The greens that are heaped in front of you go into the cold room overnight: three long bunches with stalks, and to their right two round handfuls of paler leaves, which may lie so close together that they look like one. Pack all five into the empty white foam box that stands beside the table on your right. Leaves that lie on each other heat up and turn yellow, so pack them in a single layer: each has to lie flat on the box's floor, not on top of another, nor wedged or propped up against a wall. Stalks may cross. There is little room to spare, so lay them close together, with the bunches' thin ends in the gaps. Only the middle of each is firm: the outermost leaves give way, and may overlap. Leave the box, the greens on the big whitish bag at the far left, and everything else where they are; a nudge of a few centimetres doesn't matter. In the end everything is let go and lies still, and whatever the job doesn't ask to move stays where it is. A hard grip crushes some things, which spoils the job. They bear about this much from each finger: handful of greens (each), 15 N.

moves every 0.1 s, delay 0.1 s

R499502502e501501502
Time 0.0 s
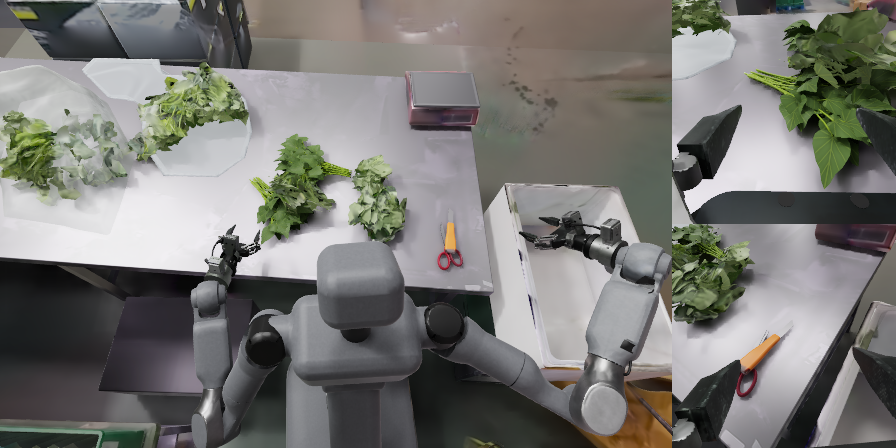C562 R644746378455561566583501555089e636726252 L421781398521529593597502477089e414789244

R496506509500497499500e505502508
R491513519501494498500e510504518
R485520530501491497500e513506528
R479525538501488495500e516508537
R470528546502485494500e517508546
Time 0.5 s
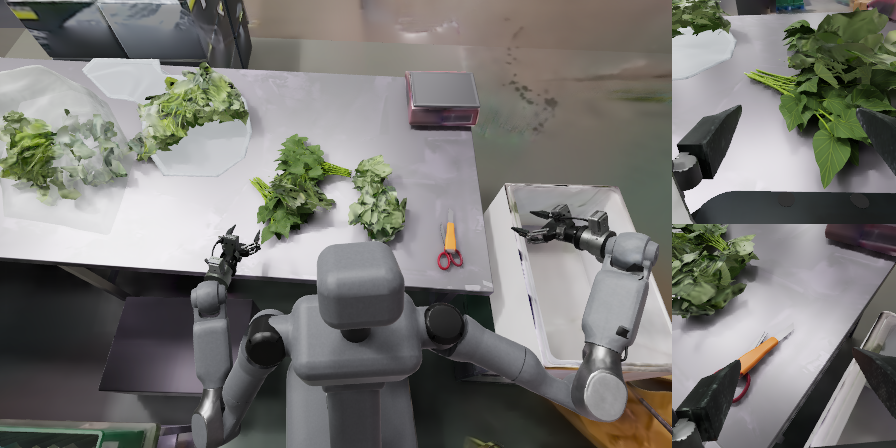C562 R641752387452562562578497563088e640727261 L421781398521529593597502477089e414789244

R461530551503483493500e516507554
R453532555503480491500e514505562
R444532557504477489500e511502570
R435530558505475487500e505498575
R428528556506474486500e498493578
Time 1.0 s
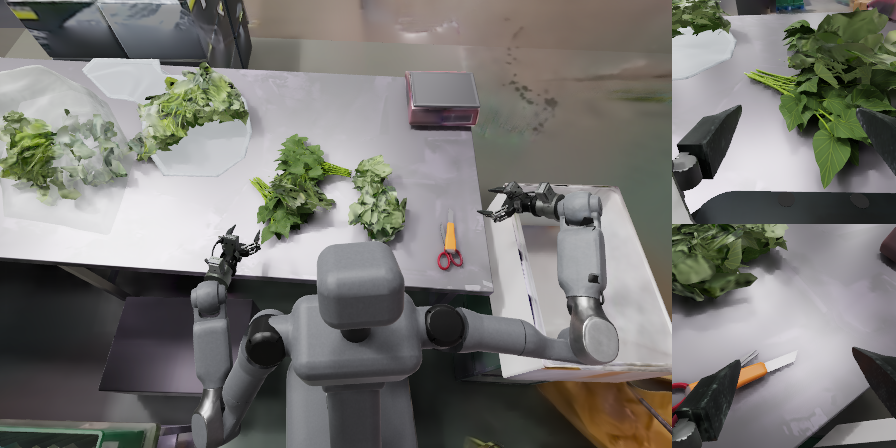C562 R620768415445568548549480585088e647729290 L421781398521529593597502477089e414789244

R422525552507472485500e491487580
R419524546508470483500e483482581
R419521541509469481500e474476579
R420517534510468480500e466471575
R423514528510468479500e458466569
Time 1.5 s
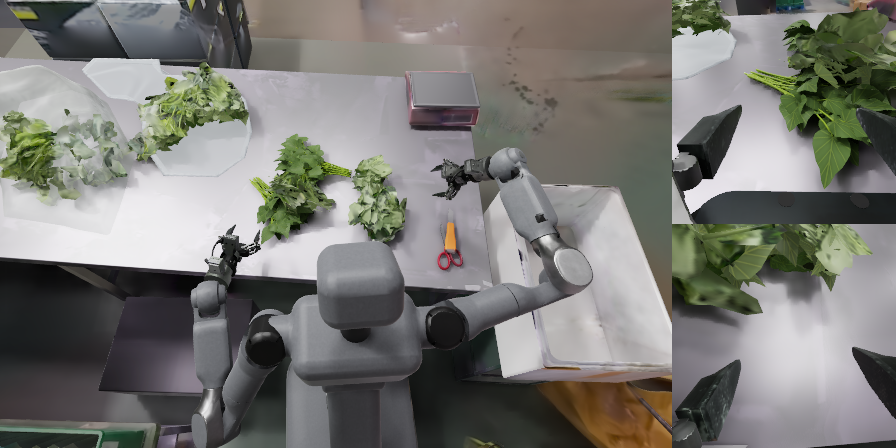C562 R581780440448580530491461592088e641721329 L421781398521529593597502477089e414789244

R429512522510468478500e452463563
R435510518510468478500e446461555
R444507514510470478500e443460546
R453504512509472477500e441461537
R461501509508473477500e441463529
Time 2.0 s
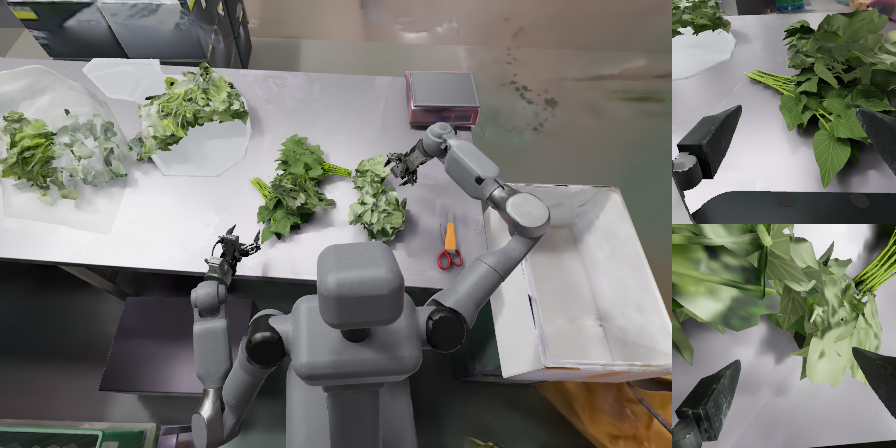C562 R549785452469593520430463561088e618703358 L421781398521529593597502477089e414789244

R468498509508475479500e443465521
R475496508507479480500e447469513
R482495507506482482500e452473508
R486493506505485484500e458478504
R492493506504488487500e466483502
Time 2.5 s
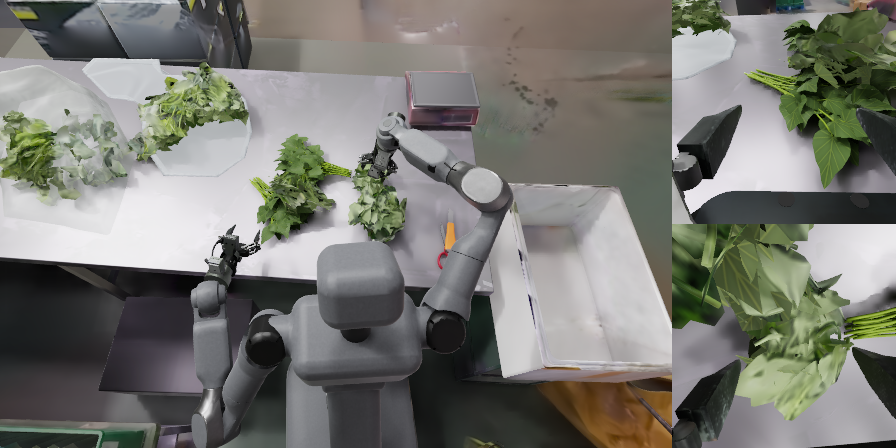C562 R534784456497597523403491522088e591688368 L421781398521529593597502477089e414789244

R494494505503491491500e475487500
R499496504502496494500e486493499
R501498502501499497500e494497500
hold
R502500501
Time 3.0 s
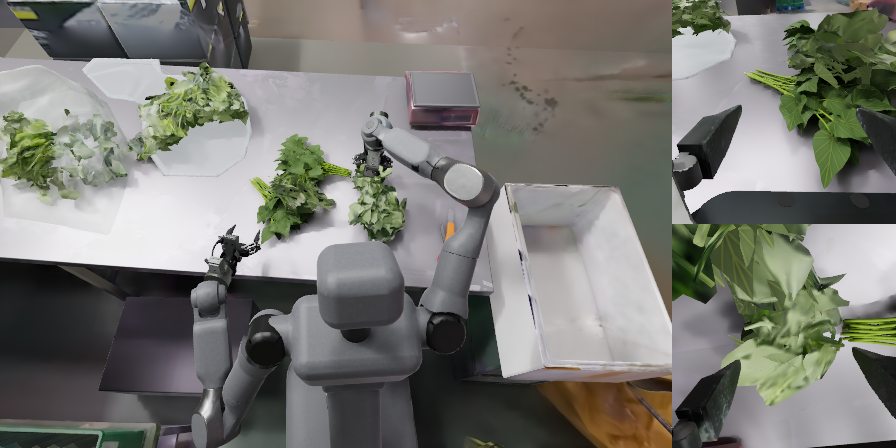C562 R532783457503597525401500513088e583684369 L421781398521529593597502477089e414789244

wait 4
R501513500
R503524499
R503523496
R503520496
R501518499e507512505
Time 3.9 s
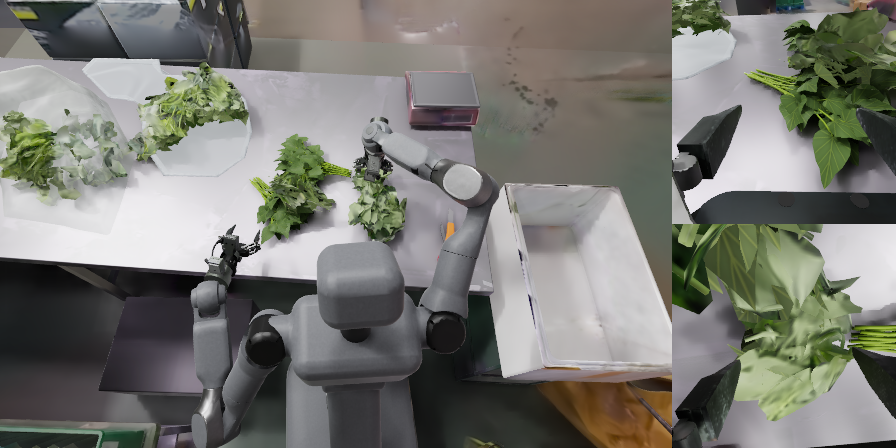C562 R533789457504596526401500513088e583686370 L421781398521529593597502477089e414789244

R502519497e507514506
R499514497
R498511498
R499510499
R499509499
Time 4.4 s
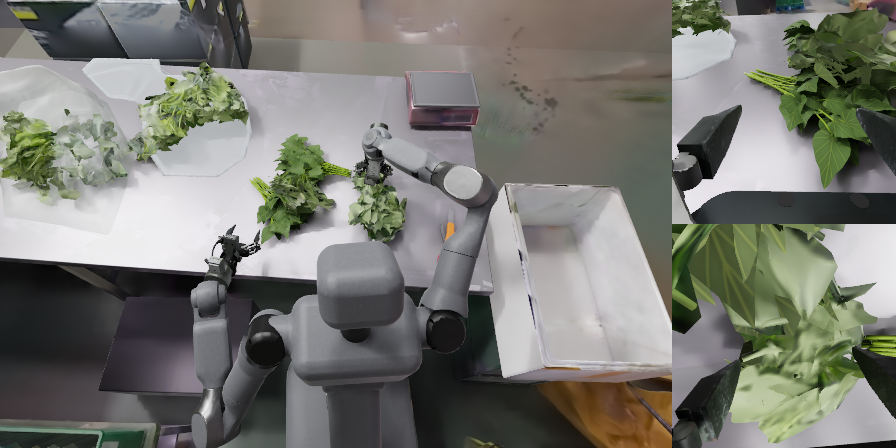C562 R534795458504596526401500513088e584690372 L421781398521529593597502477089e414789244

R499508499
R500508499
R500508499
R500508499
R500507499e504507502
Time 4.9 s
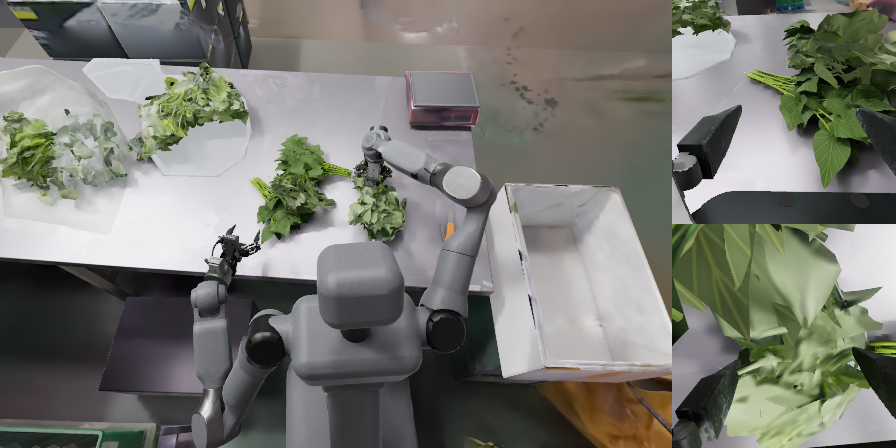C562 R533798458504596526401500513088e585691373 L421781398521529593597502477089e414789244

R500504499e505506502
R499502499
hold
hold
hold
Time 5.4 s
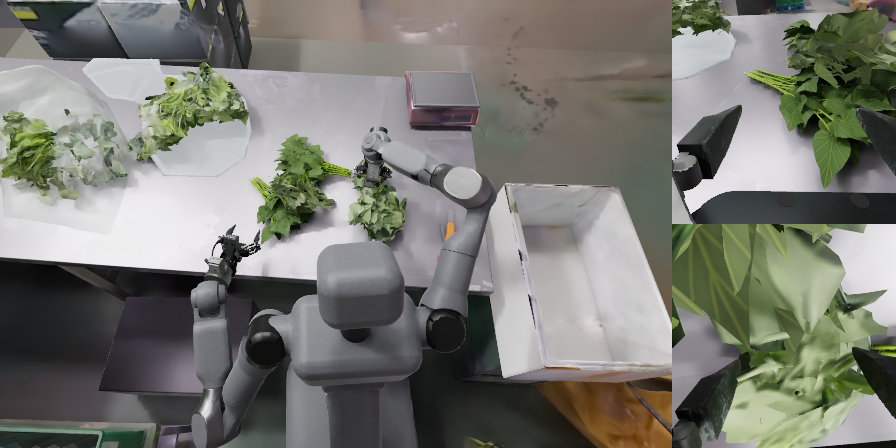C562 R534799457504597526401500513088e585693373 L421781398521529593597502477089e414789244

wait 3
R500500500500499500495
R500500500500499500495
R499500499500500500489
R499500499500500500489
R499500499500500500489
R500501499500500500489
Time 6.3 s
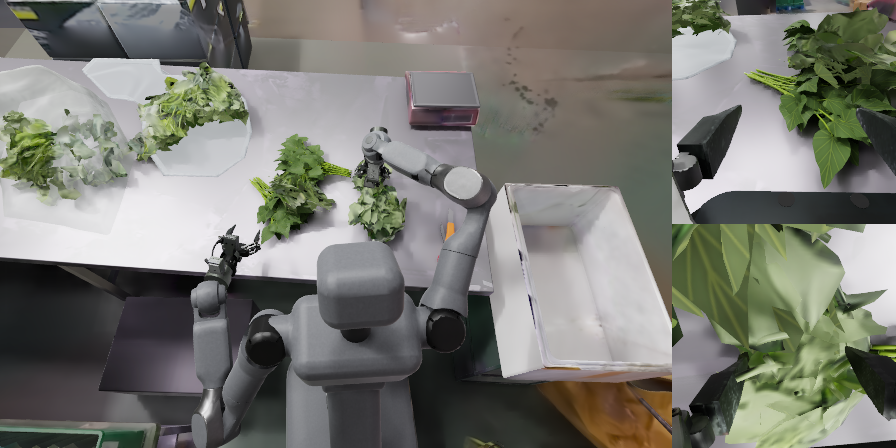C562 R534799458503597526401500513079e586693373 L421781398521529593597502477089e414789244

R500501499500500500495
R500501499500500500495
R500500499500500500495
R500500499500500500505
hold
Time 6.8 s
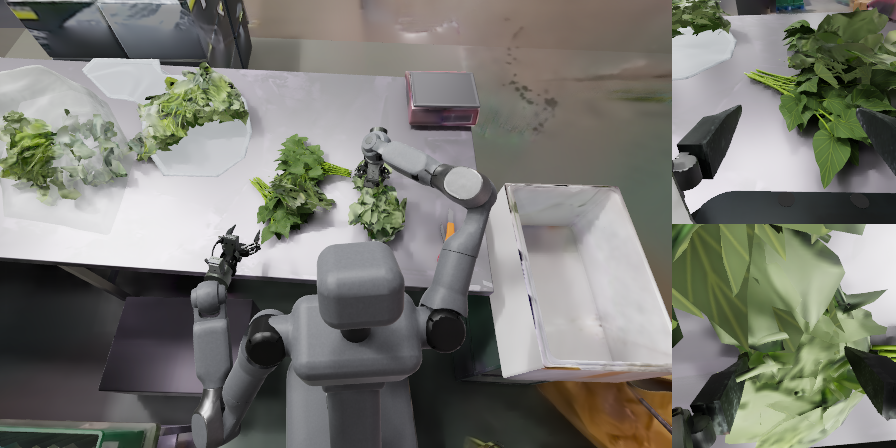C562 R533799457504596526401500513078e586693373 L421781398521529593597502477089e414789244

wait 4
R500498501
R500497501
R500497503
R500496505
R500495508
R500494508
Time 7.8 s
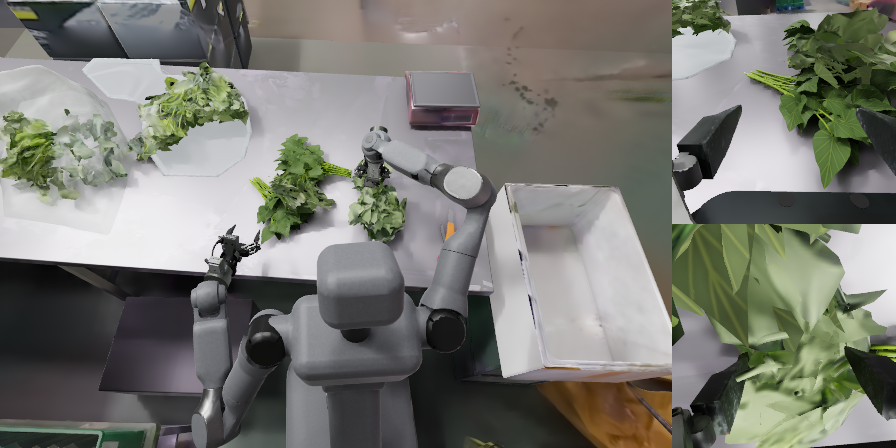C562 R533798458503597525401500513078e585693373 L421781398521529593597502477089e414789244

R499492509
R499490509
R498488507e501503501
R498487505e503502500
R498483504
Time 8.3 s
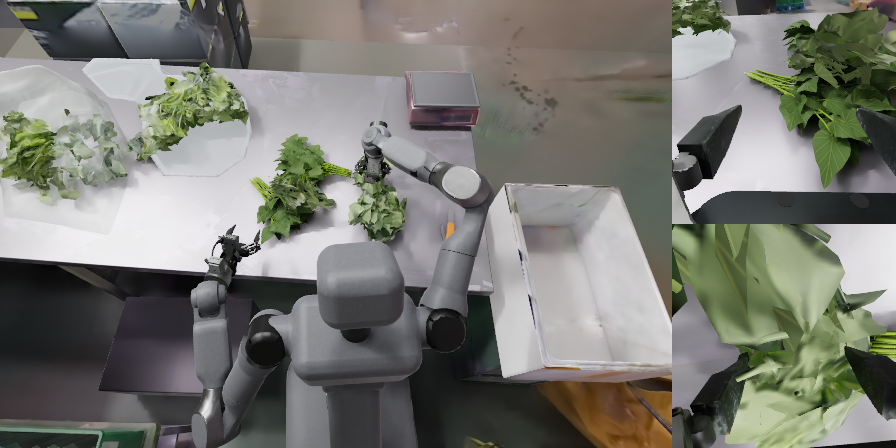C562 R533795460504597525401501513078e585692373 L421781398521529593597502477089e414789244

R501478504
R504471503
R506469501
R509471496501504500500
R512473492501507500500
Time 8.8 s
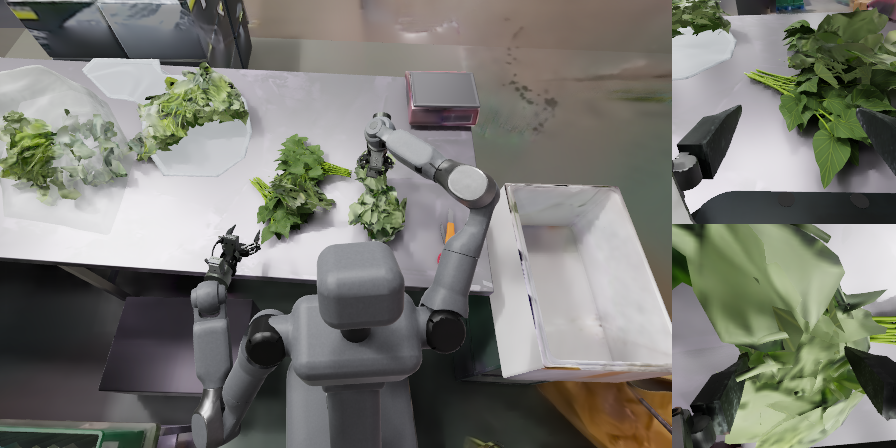C562 R536784458504597524401501516078e588689370 L421781398521529593597502477089e414789244

R516476490502508500500
R519480487502509500500
R521483484501508500500
R521484483500508500500
R522484483501508500500
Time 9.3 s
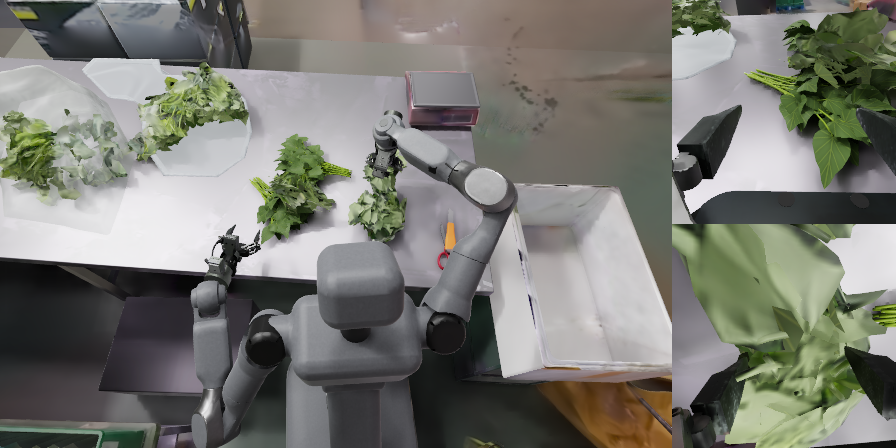C562 R544777451508597524404500529078e594683364 L421781398521529593597502477089e414789244

R522485484501508500500
R522485483501508500500
R522485484501508500500
R521485482501508500500e511484479
R522486482501509500500e509482478
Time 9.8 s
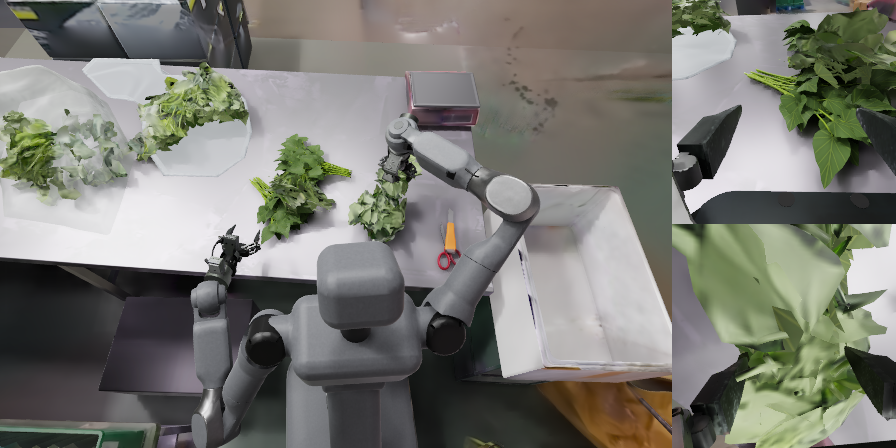C562 R554771441511597523410500543078e603679355 L421781398521529593597502477089e414789244

R524486483501509499500
R525487483501509499500
R523488482501508500500
R522489482501508500500e508485476
R523490482501509500500e504482474
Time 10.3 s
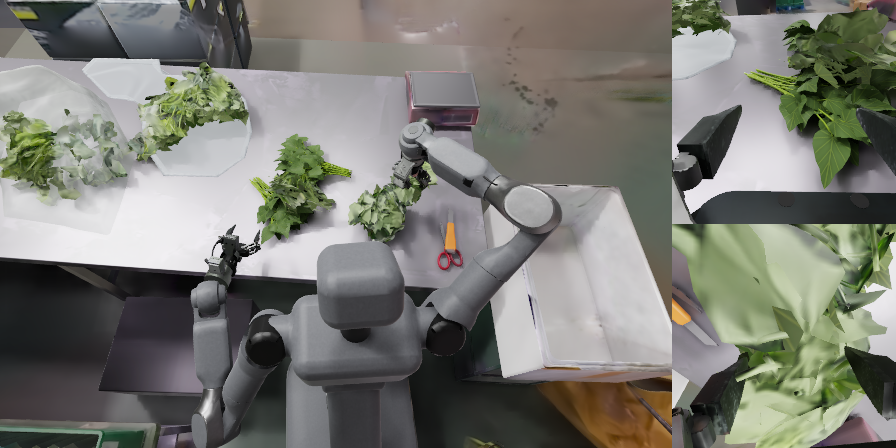C562 R566766429514597520418500558078e609673344 L421781398521529593597502477089e414789244

R526489483501509499500
R525490482501509499500
R524492481501510500500
R523493480501510500500e504487474
R524493481501509500500e501484473
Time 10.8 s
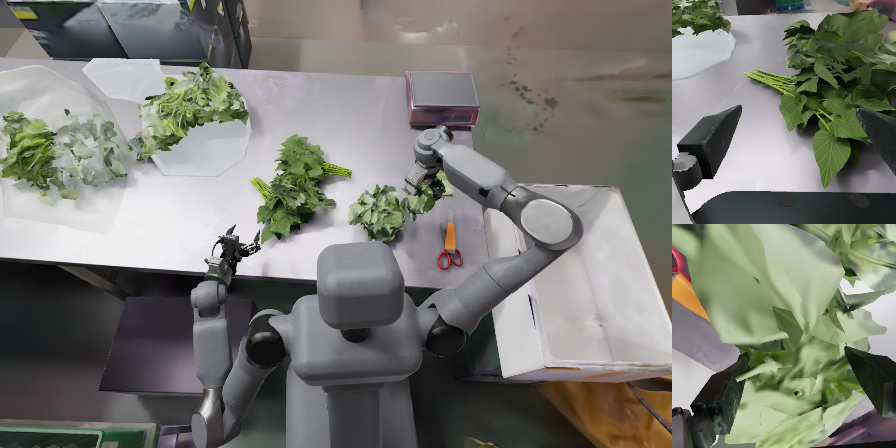C562 R576764419518597518428500570078e613669334 L421781398521529593597502477089e414789244

R526492482501509499500
R525493481501509499500
R524494480501509500500e504492474
R524494481501509500500e500489473
R527493482501510499500
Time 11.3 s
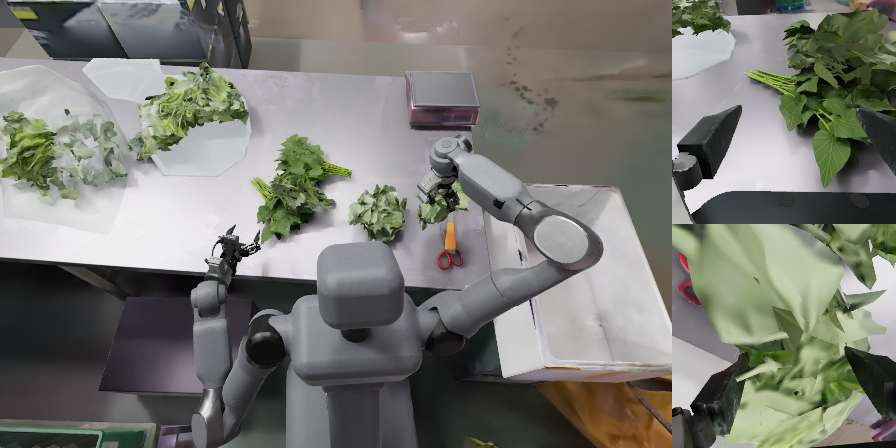C562 R587762408520597515440500580078e615665321 L421781398521529593597502477089e414789244

R525494481501509499500
R524494481501509500500e499492474
R524494481501509500500e494488473
R527493481501510498500
R525494481501510499500
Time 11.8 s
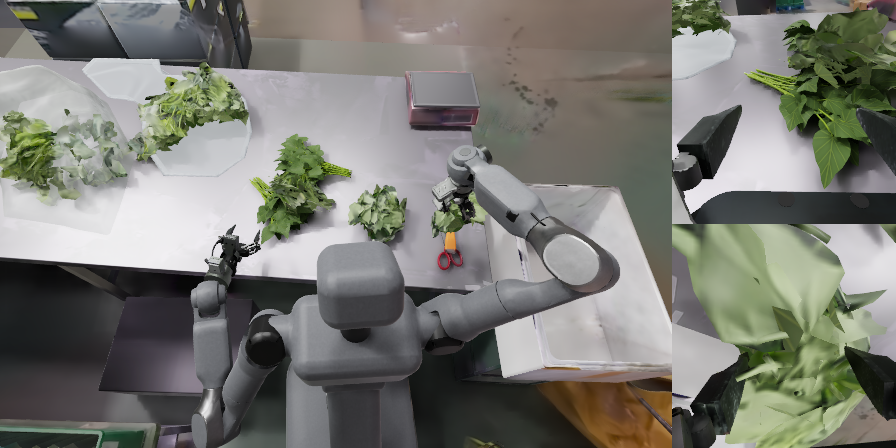C562 R599760397523597511454500589078e615661308 L421781398521529593597502477089e414789244

R524494480501510500500
R524494480501510500500e489489474
R524494481501510500500e483485475
R529493480500510498500
R526494480500510499500
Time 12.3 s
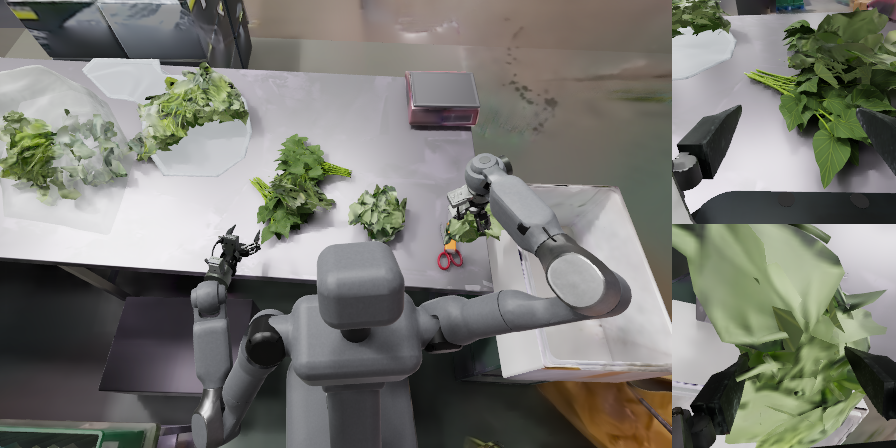C562 R612759385525597506472501596078e612658296 L421781398521529593597502477089e414789244

R525495480501510500500e488492478
R524495481501510500500e483489478
R528494480501510498500
R524495482501509499500
R520495484501508499500e487493486
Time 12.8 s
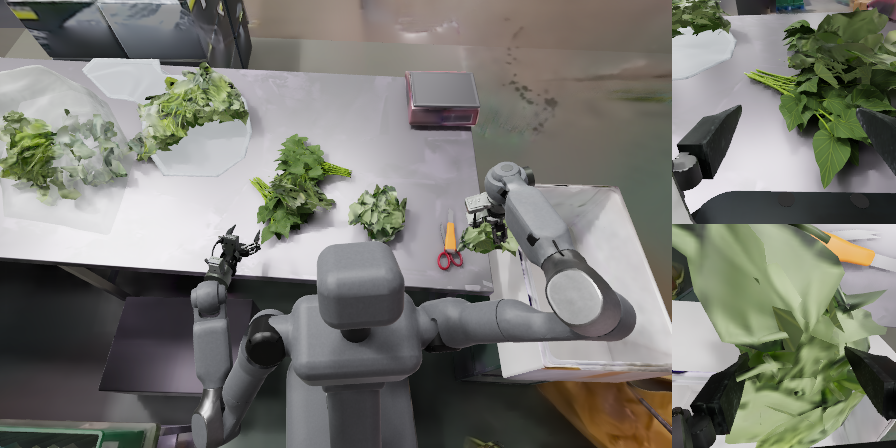C562 R621758375525597503487500599078e608656287 L421781398521529593597502477089e414789244

R517496488501506499500e482490491
R512496493500503499500
R509497495500503499500
R509496495501503499500
R509496495501503499500e487494497
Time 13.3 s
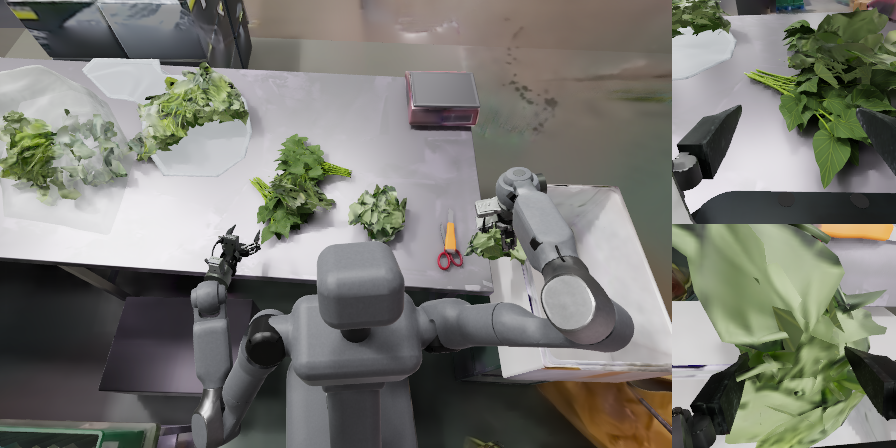C562 R627757369526597501495500600078e604654284 L421781398521529593597502477089e414789244

R508497496500503499500e485492499
R509497496
R507497497500502500500
R507497498
R507496498501502499500e489495499
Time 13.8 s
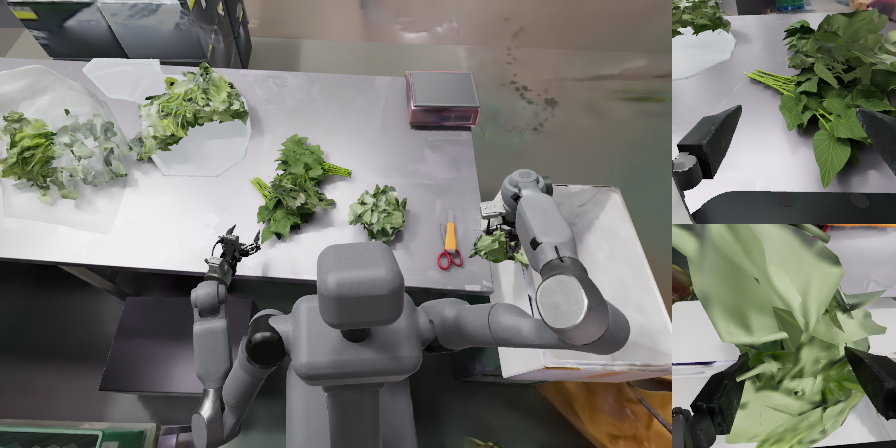C562 R630757367525597499499501600078e600652283 L421781398521529593597502477089e414789244

R506497498e487494500
R505497499
R502498500
R502498501
R502498501
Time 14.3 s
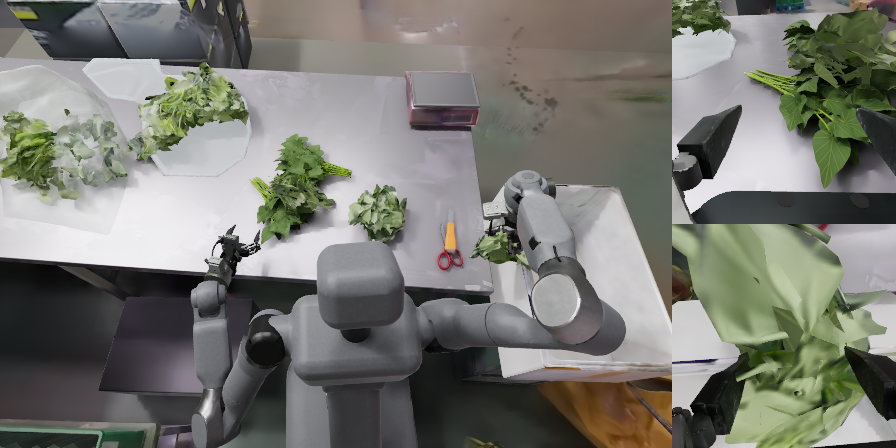C562 R631757366526597500500500600078e598651282 L421781398521529593597502477089e414789244

R502498501
R501498501
R501498501
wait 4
R503500498500502500500
R507500495500503500500
R512500490500505500500
R516500487500506500500
R521499483500508500500e493498495
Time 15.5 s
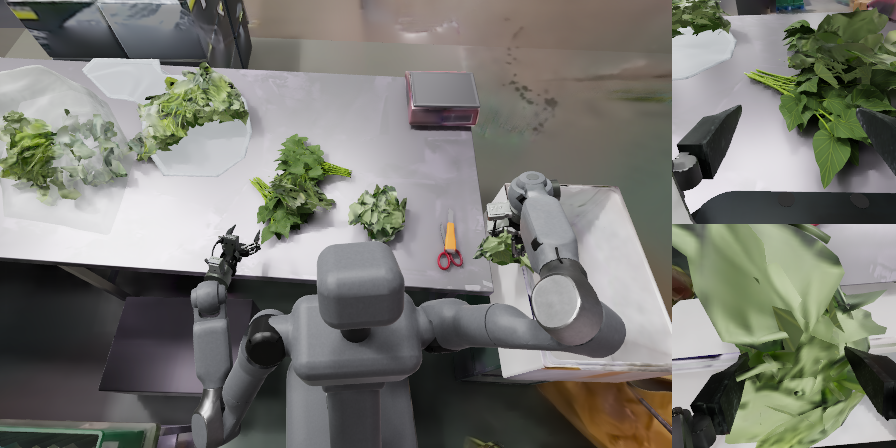C562 R634756363527596498505500600078e597651282 L421781398521529593597502477089e414789244

R523499481500510501500e491497495
R525499480500510500500
R526500480500510500500
R525500479500510500500
R525500479500510500500
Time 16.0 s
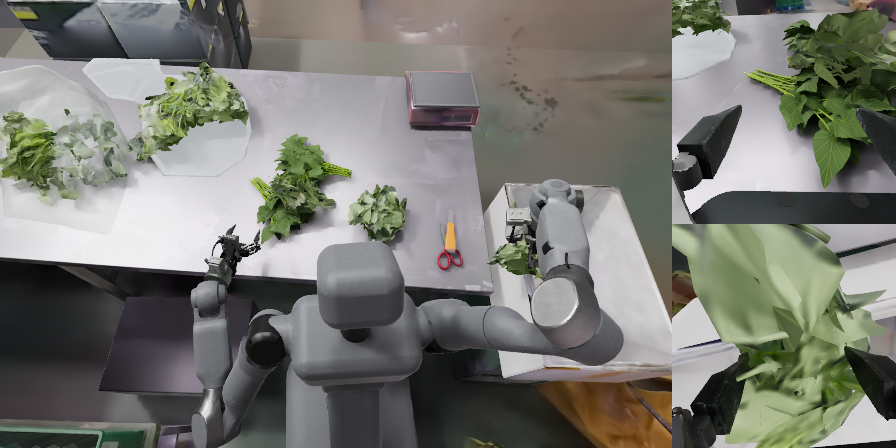C562 R646756354526596494521500598078e595650279 L421781398521529593597502477089e414789244

R525500479500510500500e495498499
R525500478501510501500e495498500
R525500477500511500500
R525500477500511500500
R524500478500510500500
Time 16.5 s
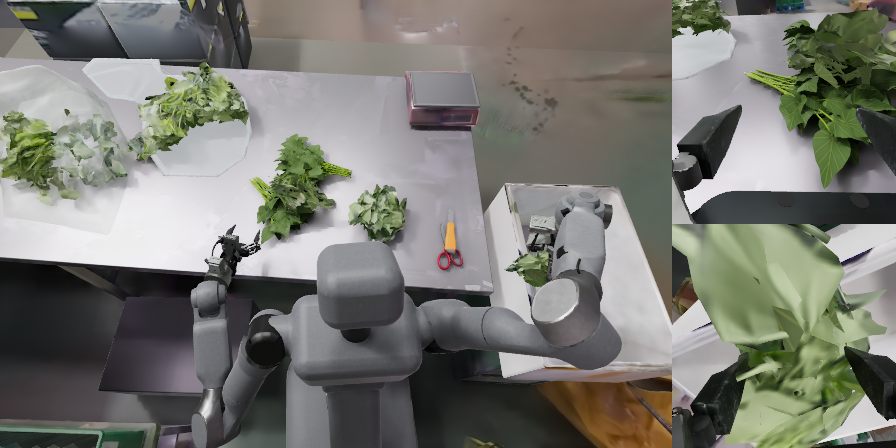C562 R659755342525596490539500592078e594650278 L421781398521529593597502477089e414789244

R523501478500510501500
R523501477500510501500
R523501477500510500500e499499504
R523501477500510500500e498498505
R523500475500510500500
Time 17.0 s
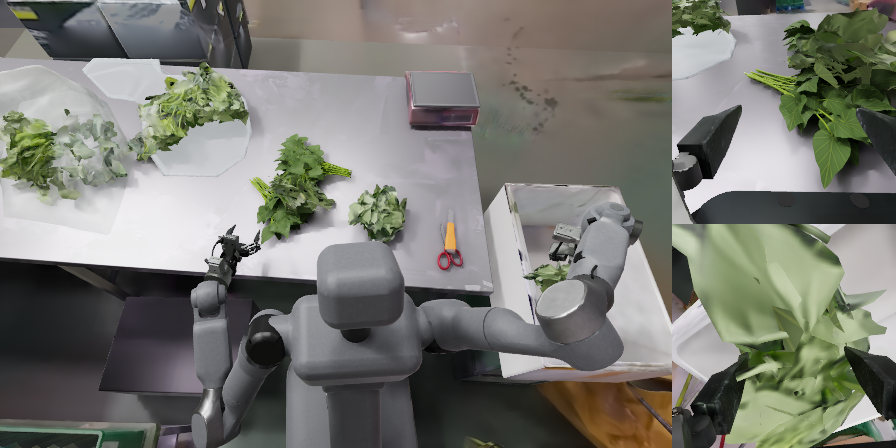C562 R669755332522597486552500585078e596651278 L421781398521529593597502477089e414789244

R523501475500510500500
R521503476500510500500
R521506477500511501500
R520508477500511501500e507502509
R519513479500511500500e508502511
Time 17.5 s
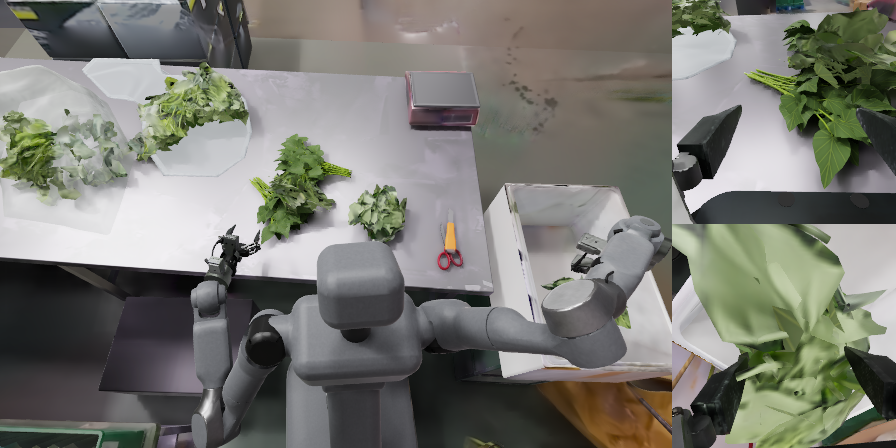C562 R679756320520597483566500575078e598652279 L421781398521529593597502477089e414789244

R518516479499511500500
R513522483500507501500
R511524486
R506526489
R503528492
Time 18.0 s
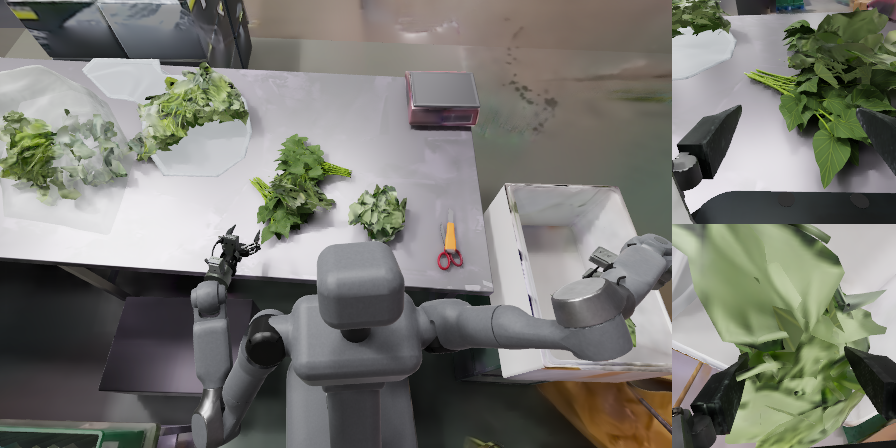C562 R687765312518596481574499567078e604654281 L421781398521529593597502477089e414789244

R500529494
R499529496
R498529497
R498529497
R497529497
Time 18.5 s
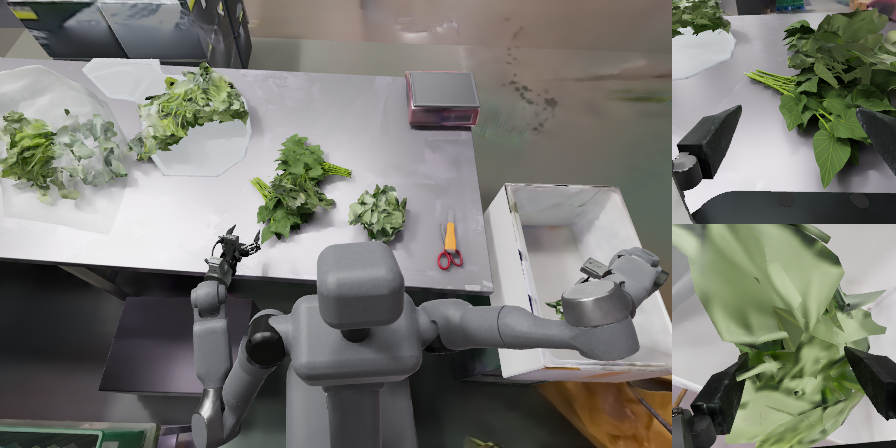C562 R688779310518597481574499567078e610658282 L421781398521529593597502477089e414789244

R497529497
R497529498
R497529498e512508509
R497529497e512508509
R497529495
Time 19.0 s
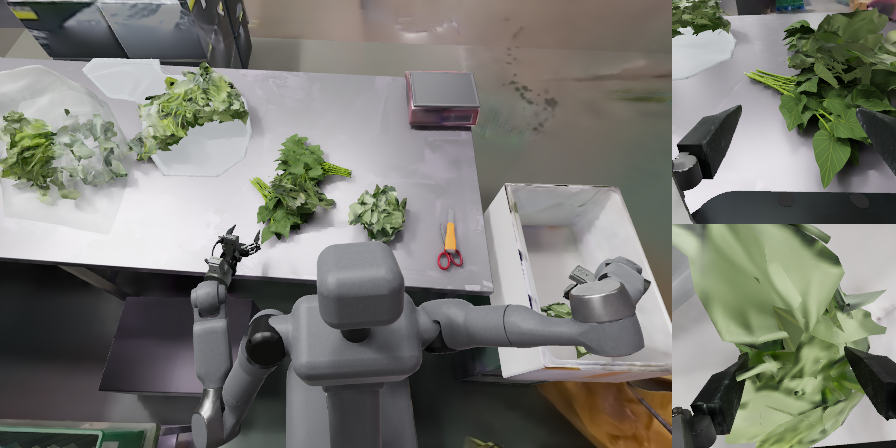C562 R688792310518597482574499567078e616662284 L421781398521529593597502477089e414789244

R497529496
R497529497
R497529496
R497529496
R497529496
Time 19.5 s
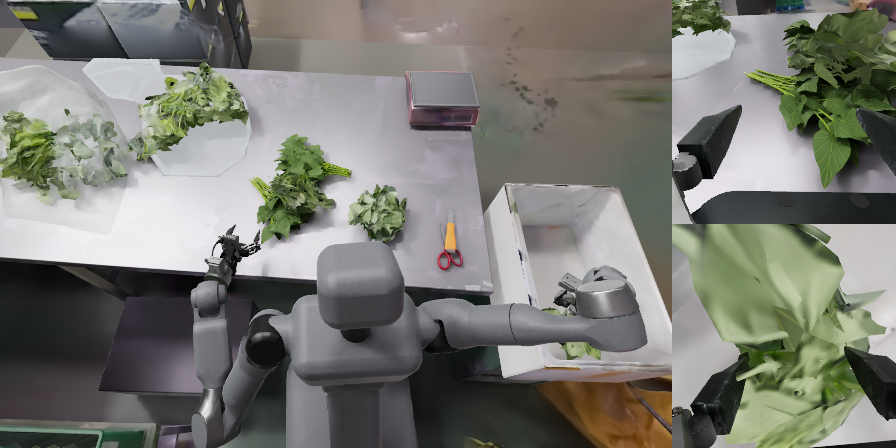C562 R688806310518597481574499567078e622667286 L421781398521529593597502477089e414789244

R498529496
R498528496
R498528496
R498528496
R498528495
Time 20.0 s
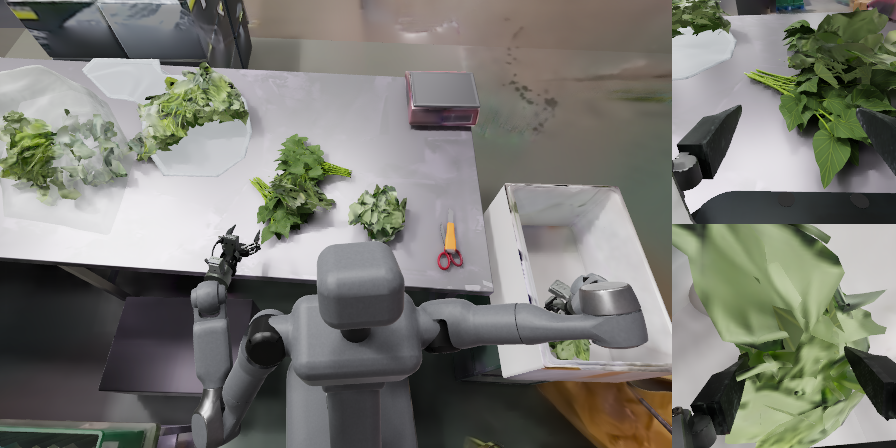C562 R687821309518597481574499567078e629675289 L421781398521529593597502477089e414789244

R499528495e512515512
R499527495e511515512
R498517495
R498515496
R500516497
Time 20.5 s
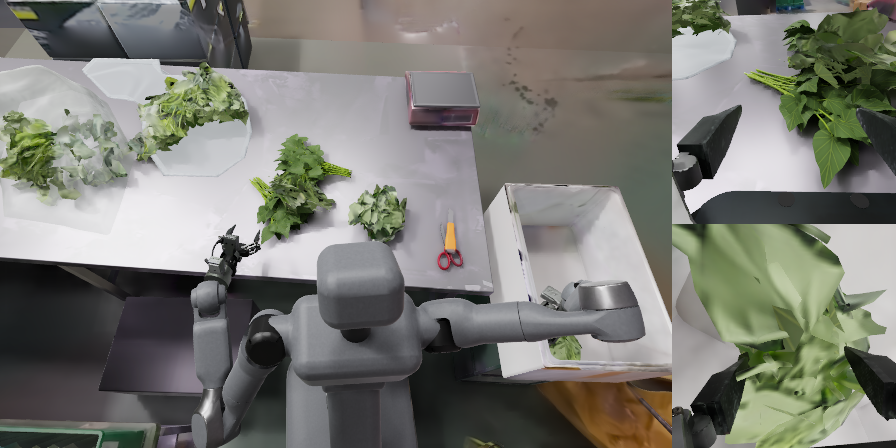C562 R687831308517597481574500567078e634681292 L421781398521529593597502477089e414789244

R498515496
R499512496
R500510496
R499510496
R499508496
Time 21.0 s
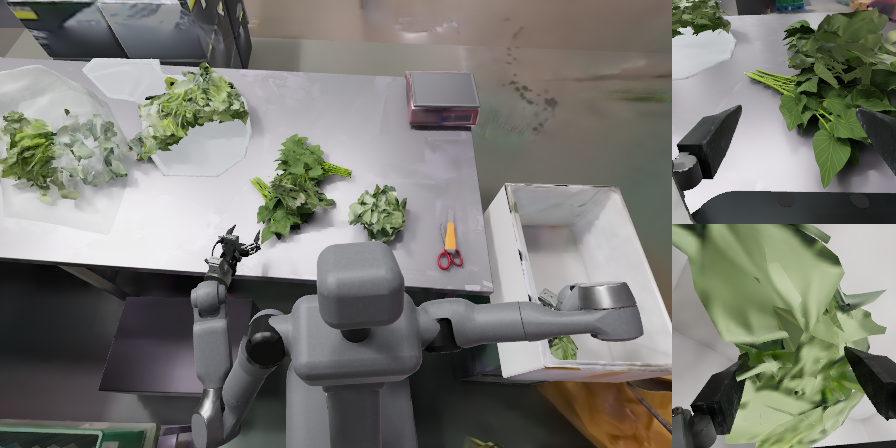C562 R687836308517597481574500567078e637685293 L421781398521529593597502477089e414789244

R499505497
R500504497
R500506496
R499507496
R499506496
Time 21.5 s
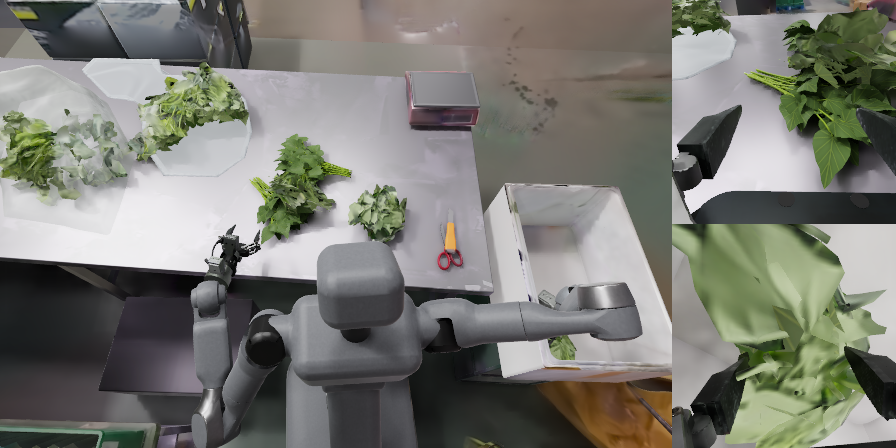C562 R686839308517597481574500567078e638687294 L421781398521529593597502477089e414789244

R499504497
R500502497
R499501497
R499501497
R499501497
R499501497
R499501498
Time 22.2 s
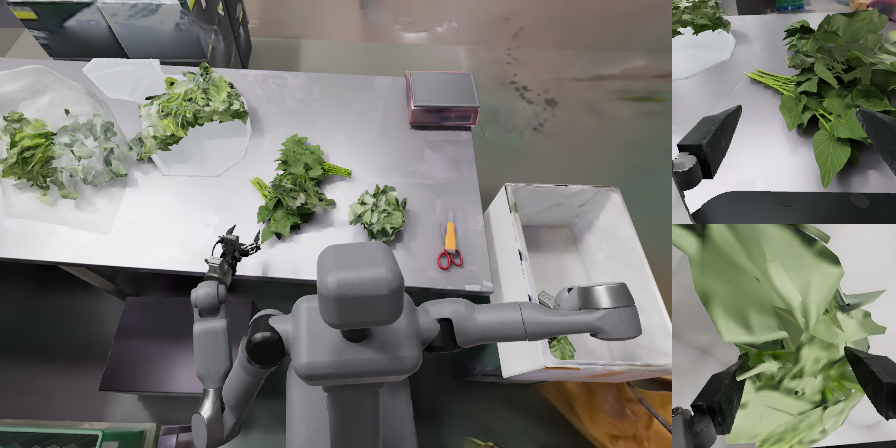C562 R687840307517597481574500567078e638687294 L421781398521529593597502477089e414789244

hold
hold
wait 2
R500500500500500500514
R500500500500500500510
R500500500500500500508
